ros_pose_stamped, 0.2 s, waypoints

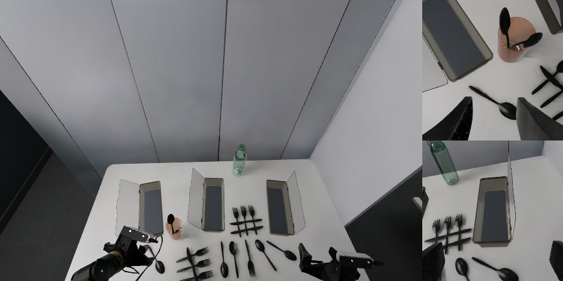R 110 -313 271, 87 -5 -49, -14 -98 -14, 94. L 166 267 210, 53 -21 -82, -31 -95 4, 36. Camera -62 36 976, 68 -4 -73, -5 -100 1
right_pose: {position: {x: 0.1095, y: -0.3125, z: 0.2706}, orientation: {x: -0.859, y: 0.095, z: -0.502, w: 0.023}}
right_gripper: {position: 0.0936}
left_pose: {position: {x: 0.1656, y: 0.2671, z: 0.2101}, orientation: {x: 0.943, y: -0.146, z: 0.290, w: 0.067}}
left_gripper: {position: 0.0364}

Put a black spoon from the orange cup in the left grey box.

left_pose: {position: {x: 0.2265, y: 0.2438, z: 0.1897}, orientation: {x: 0.912, y: -0.232, z: 0.283, w: 0.186}}
left_gripper: {position: 0.0349}
